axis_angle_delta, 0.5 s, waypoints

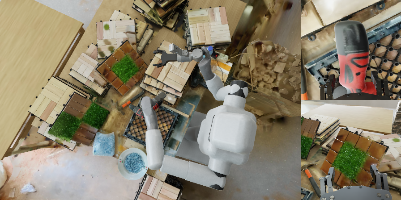R 469 -332 311, 93 25 -26, 26 -97 0, 72. L 414 -60 75, -5 -7 -100, -86 51 1, 72. Camera 364 106 1470, 5 -16 -99, -96 -29 0

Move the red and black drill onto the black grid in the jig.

left position: 0.1 0.0 -0.8; rotation: 0.23 -0.95 0.20 0.2; gripper: 3.1
